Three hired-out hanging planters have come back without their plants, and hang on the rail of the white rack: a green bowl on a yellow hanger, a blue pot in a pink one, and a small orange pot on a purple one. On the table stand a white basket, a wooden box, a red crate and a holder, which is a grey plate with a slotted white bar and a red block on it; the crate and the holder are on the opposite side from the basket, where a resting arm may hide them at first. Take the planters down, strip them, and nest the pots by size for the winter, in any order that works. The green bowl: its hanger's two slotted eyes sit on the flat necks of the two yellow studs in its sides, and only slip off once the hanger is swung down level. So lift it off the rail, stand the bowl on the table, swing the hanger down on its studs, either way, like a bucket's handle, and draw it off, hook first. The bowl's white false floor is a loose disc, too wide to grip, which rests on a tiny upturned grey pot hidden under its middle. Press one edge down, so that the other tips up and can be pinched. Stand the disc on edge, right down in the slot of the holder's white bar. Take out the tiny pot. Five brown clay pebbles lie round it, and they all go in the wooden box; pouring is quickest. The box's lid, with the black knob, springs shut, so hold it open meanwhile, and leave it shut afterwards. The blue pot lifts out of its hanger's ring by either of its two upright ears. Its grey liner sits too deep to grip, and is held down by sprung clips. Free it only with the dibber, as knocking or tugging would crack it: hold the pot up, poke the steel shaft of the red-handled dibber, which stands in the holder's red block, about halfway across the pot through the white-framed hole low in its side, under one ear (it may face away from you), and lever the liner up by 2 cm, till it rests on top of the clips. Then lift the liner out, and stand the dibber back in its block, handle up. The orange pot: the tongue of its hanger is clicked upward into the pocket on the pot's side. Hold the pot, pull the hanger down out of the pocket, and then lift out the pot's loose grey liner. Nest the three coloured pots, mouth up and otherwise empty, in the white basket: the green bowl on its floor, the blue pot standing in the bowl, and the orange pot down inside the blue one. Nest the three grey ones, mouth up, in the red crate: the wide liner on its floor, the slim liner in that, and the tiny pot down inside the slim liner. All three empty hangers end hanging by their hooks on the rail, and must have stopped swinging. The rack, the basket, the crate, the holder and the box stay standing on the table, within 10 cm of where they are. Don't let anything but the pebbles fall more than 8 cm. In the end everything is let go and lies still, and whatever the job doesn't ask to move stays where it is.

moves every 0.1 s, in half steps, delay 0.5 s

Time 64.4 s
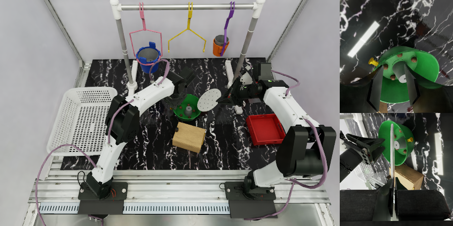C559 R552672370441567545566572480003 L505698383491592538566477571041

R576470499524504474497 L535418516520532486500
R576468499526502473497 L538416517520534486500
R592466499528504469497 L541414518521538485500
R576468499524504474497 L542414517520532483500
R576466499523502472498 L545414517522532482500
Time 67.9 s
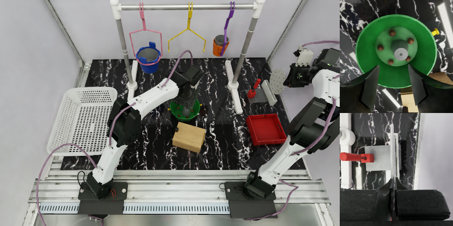C559 R631675397491571569600505508003 L515695378520591536587501451052

L559462514514524480500
R502494499 L553458515513516478500
R502492499 L551454516512512477500
R499494498 L550454514512510477500
R499494498 L550456514510510478500
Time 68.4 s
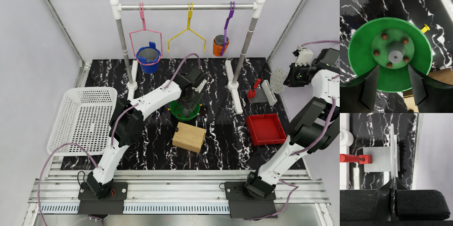C559 R632676398492571570600502509003 L518697378523591534578504437052

R499494498 L546456515511508479500
R499494498 L538460513509506483500
R499494498 L523476507506504490500
R499494498 L508488502
R499494498 L498496501
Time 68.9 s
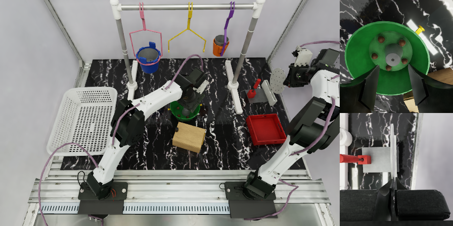C559 R632676398493571570600501509003 L520697378527590534575503434052

R499494498 L496498500
R499494498 L496498500
R499494498 L496498500
R499496498 L496498500
R499496498 L496498500
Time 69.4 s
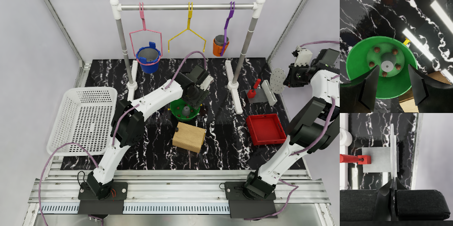C559 R632676398493571570600501509003 L525692380535587536573500431052

R499496498 L496498500
R499496498 L496498500
R499496498 L496498500
L496498500
L496498500
L496498500
L496498500
L496498500
hold
R498508501
R499514503
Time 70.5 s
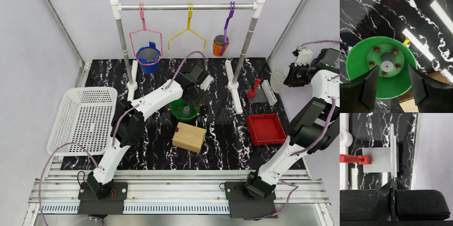C559 R632675398493570571600501509003 L525693380534587536573500431052

R499516503
R501514506
R502514511502498499497
R502512511
R503516512
R502522511
R502522511
R501524509
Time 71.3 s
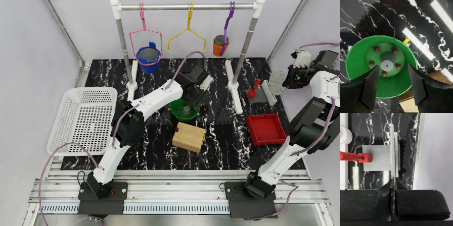C559 R631678397492572569600502509003 L525693380534587536573500431052

R502524511
R502524511
R502524511
R502526511
R502526511
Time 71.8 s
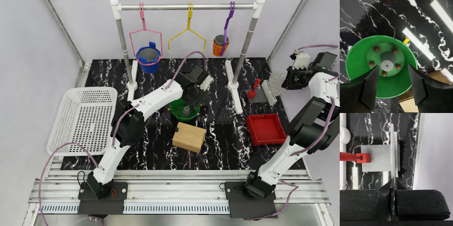C559 R631680398493571570600502509003 L525693380534587536573500431052

R502528511
R502530511
R502528511
R502530511
R500530512
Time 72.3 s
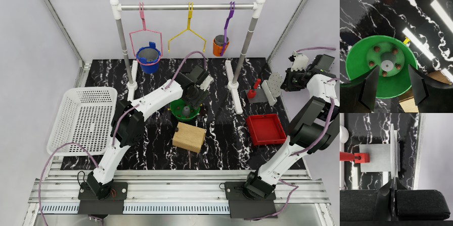C559 R631683397493571570600501509003 L525693380534587536573500431052

R500532512
R503532512
R501534513
R501534513
R500532512
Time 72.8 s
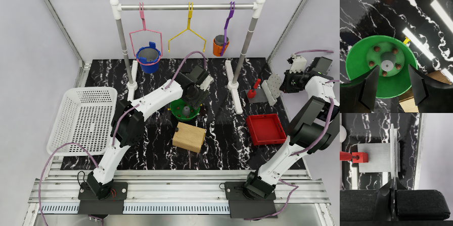C559 R631685397493571570600501509003 L525693380534587536573500431052

R502530511
R502528511
R501528509
R501528509
R499526510
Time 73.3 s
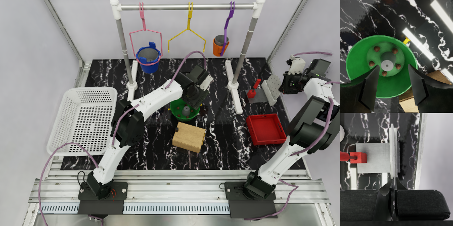C559 R631687397493571571600500509003 L525692380534587536573500431052

R501526509
R500522507
R500518504
R498518501
R500500500500500500497
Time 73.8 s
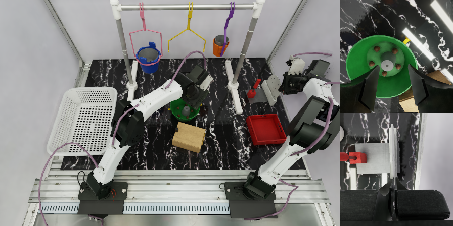C559 R632688398493570571600500509003 L525692380534587536573500431052

R500500500
hold
hold
R500500500500500500518 L481504500
R500500500500500500518 L462506502
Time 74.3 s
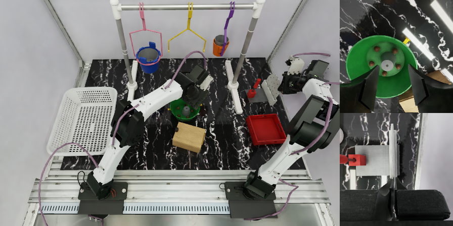C559 R632688399493569572599500510003 L525692380534587536573500431052

R499500498500500500516 L461522500
R499494498 L468538505
R501472483 L487548510
R502460468 L500556504
R503452459 L505550501
R500444453 L505544501
R504438456 L504542500
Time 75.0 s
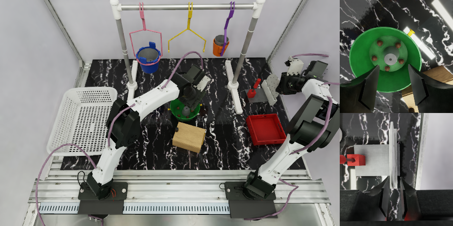C559 R632690399492570571599501510019 L520692379534587537573501432052

R501446462 L502540499
R496460470 L501544497
R493472476 L500550496
R492478479 L499554494
R495476480 L500554496
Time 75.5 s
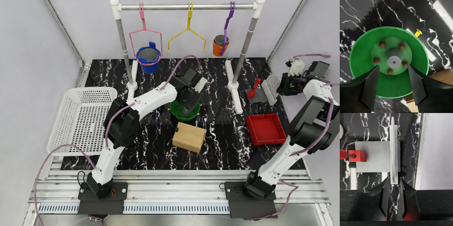C559 R632687396493570571600500510019 L520696380534586538573501432052

R496476481 L501554497
R497474483 L500554496
R496474486 L499550494
R498480492 L499548494
R497492495 L499546494495502503500
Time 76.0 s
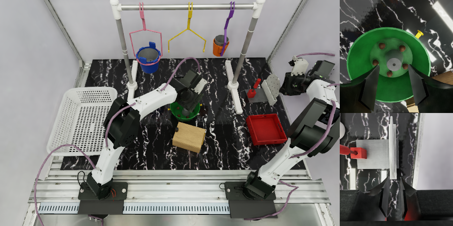C559 R632685395493570571600500510019 L520698380535586538573501432052

R497504499 L497544495495502503500
R500508500 L496546493495502503500
R503506501 L496542493493502504500
R503506501 L500532496
R503506501 L502522499
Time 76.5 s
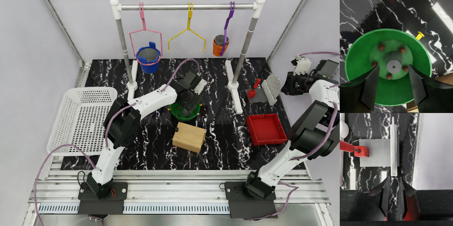C559 R632681393493568573599500511019 L520699381535585539573501432052

R501504502 L500516500
R501504502 L500506500
R501504502
R501504502 L501496502
R501504502 L501494502
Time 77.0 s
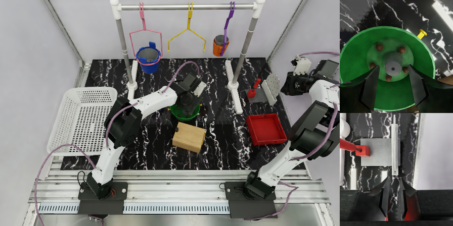C559 R632681392492569572599500511019 L520704380535586537573500431052

R501504502 L501496502
R501504502 L501496502
R501504502 L499496503
R501504502 L501496502
R501504502 L499496503
R501504502 L499496503
R501504502 L501496502
R501504502 L501496502
R501504502 L500496500
R501504502
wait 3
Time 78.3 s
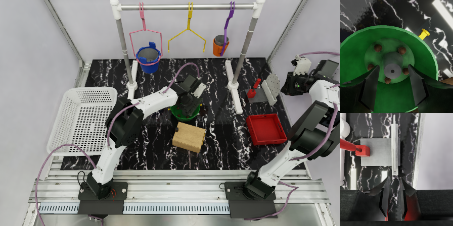C559 R632681392492569572599500511019 L520705380534587536573500431052

hold
L499500498500498500470
L499498498500498500470
L499498498500500500478
L499500498501500502488
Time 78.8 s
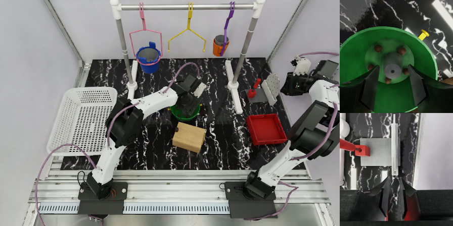C559 R632682392492569572599500511019 L520705380535587536573500431052

L499500498501500502488
L499500498501500502488
hold
hold
L499470498
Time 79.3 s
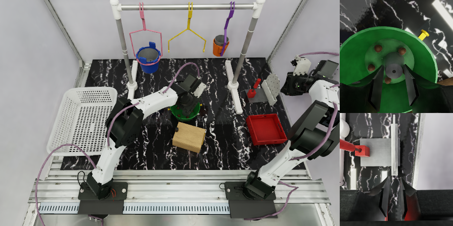C559 R632682392492569572599500511019 L520705380534587536573500431035

L499440498
L497410499
L498390501
R472498491501500509500 L494400494500498496490
R443498483503498517500 L489418486495498496490
R417494474505498525500 L486432480492498495490
R400470476512496528500 L488438477491498489490
R393442484519496528500 L490440476488496479490
R393434489524496528500 L491444473485496474490
R395442488520496530500 L490454467480496470490
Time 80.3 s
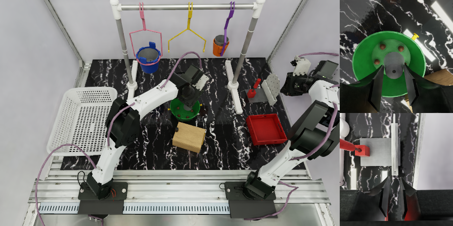C559 R631683392491570571599502510019 L521692381535586537573500431035

R395452483518496531500 L491470461476496468490
R395456483517496532500 L493480457475496466490
R394456482518496534500 L500480461475496461490
R393454484518496534500 L506472464478496459490
R396452485519496533500 L511466468479496457490
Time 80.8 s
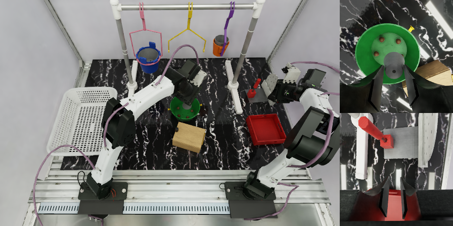C559 R613686384480567571598519510019 L518684378540586532574491433035

R395454483519496533500 L512466470481496456490
R397454482518496534500 L510466471479496457490
R398454484518498534500 L509468472479496457490
R398454484518498534500 L508468474479498457490
R398454484518498534500 L508468474478498455490
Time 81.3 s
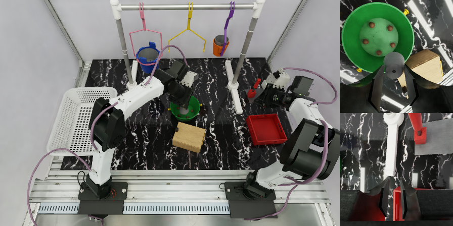C559 R595685379468560573593536511019 L514685370551584520574470440035

R399454483518498534500 L508466474478498455490
R402452484518498534500 L507466477480498454490
R402454484519498535500 L506464478481500456490
R405454484518500534500 L507464480481500456490
R408454487518502534500 L504464484481500456490
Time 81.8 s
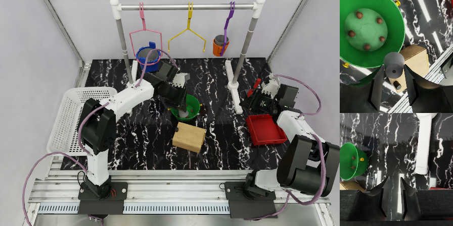C559 R576684373458550575585552513019 L512684366565575513569449449035

R412454489519504533500 L502464485481500456490
R415452490519506533500 L501464486479500457490
R443454499517508525500 L505464488486502464490
R444450500517508525500 L505462488488504463490
R442450500518508527500 L502464487486504462490
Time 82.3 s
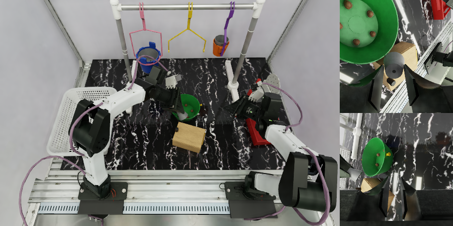C559 R558682368448540575574566516019 L511684363576565507562432460035

R425456491518508531500 L496466489483502459490
R440460493517506525500 L497468490488504468490
R446456499518510527500 L496466493487504466490
R444456503516512528500 L498466492488504463490
R429462493516510530500 L494474490482504462490
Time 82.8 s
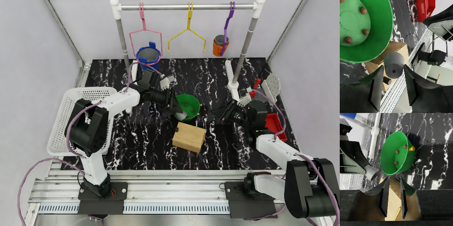C559 R542681363442528576562576519019 L509683363586550504549418472035

R443464494513506525500 L492478491484504470490
R457460502514510527500 L494476494487504470490
R465454507515512526500 L498482492489506474490
R461460505514510524500 L494492490486506476490
R461464497513508522500 L492496491487506478490
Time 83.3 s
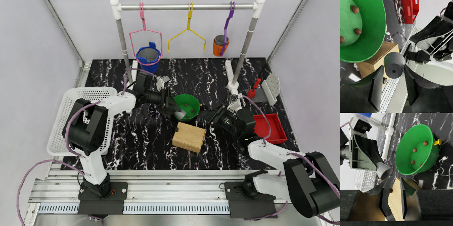C559 R526680358437518575551583523019 L507682363593536503536408483035

R473462502512508521500 L492500491489506481490
R480462505511510519500 L494502490490506483490
R484464505512508516500 L496502489492506486490
R484468505511506514500 L496502489493506488490
R491472505509506511500 L489506490486506480490
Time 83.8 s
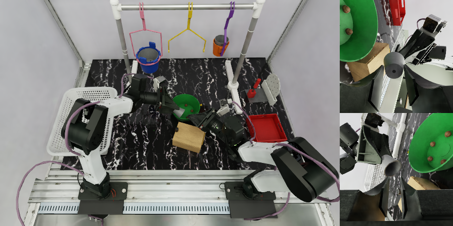C559 R517679355436510576542587524019 L506679364597524504525404489035

R496474505508506509500 L483508491480504475490
R499474505507504508500 L480510493475502470490
R500476504507504508500 L483504491482504478490
R499478503506502506500 L491488489493506483490
R499480503506502506500 L497482488501508490490
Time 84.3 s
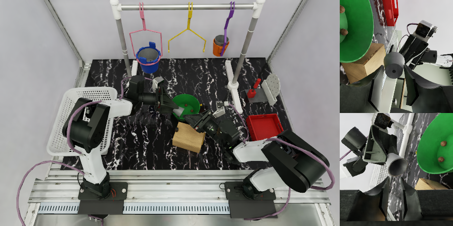C559 R513678355437504578537589526019 L506678364598517504518402493035

R499484503505502504500 L497490488503508494490
R499486503 L496498486500506496490
R498490501 L496502489501506497490
R498494501 L496506489
R498494501 L498508492
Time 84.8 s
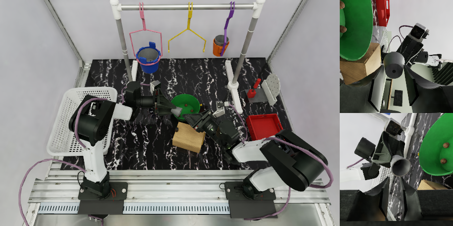C559 R513676355438502578536590526019 L504679365600507504507400503035

R498494501 L498510497
R498496501 L497508499
R498496501 L498506501
R498496501 L498504501
R498496501
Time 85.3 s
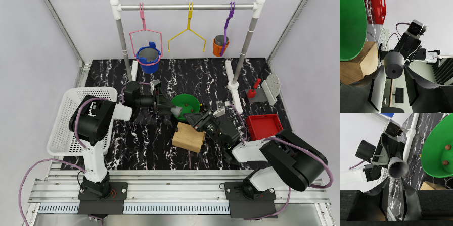C559 R513675355439500579535590527019 L504678363600505502505400502035

R498496501
R498496501
R498496501
R498496501
R498496501
R500496500
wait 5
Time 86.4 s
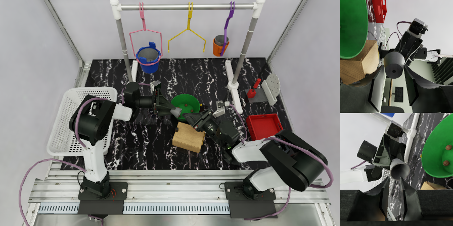C559 R513675355438500579535590528019 L503679363600505501505400503035

hold
R489502504502502503500
R479502508504504507500
R472500512505506509500
R481500511505506509500
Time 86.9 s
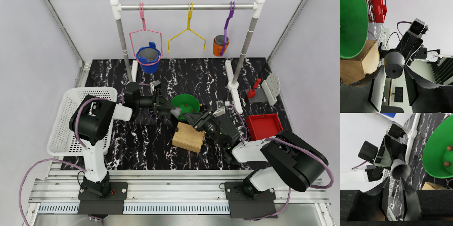C559 R513674355438499579535590528019 L503679363600505501505400503035

R489494513504506507500
R492492514504506507500
R486498515
R483506515
R485510514
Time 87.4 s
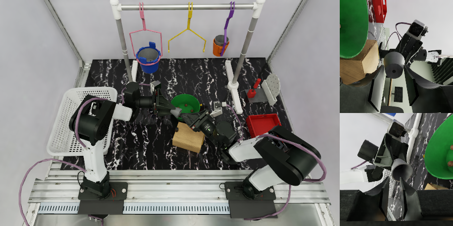C559 R509675356439498579534590528019 L503679363600505501505400503035

R490508511
R494508506
R497510502
R497510502
R497510502
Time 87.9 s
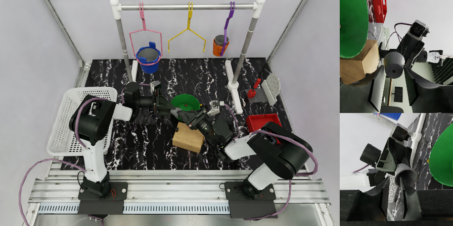C559 R507674358441495580532590530019 L503679363600505501505400503035

R497510502
R498508501
hold
hold
hold
